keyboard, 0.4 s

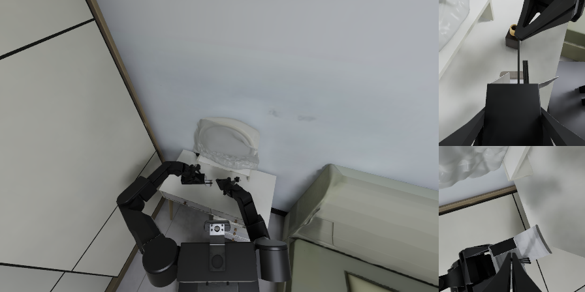R -16 1014 539, -68 34 65, 8 91 -40, 1. L -132 1003 552, 71 71 0, 2 -2 -100, 50. Camera 1206, 0 78 63, 100 1 0

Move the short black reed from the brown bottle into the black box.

R> a48 f2 s2 k8 e1 x1 L> d1 x3
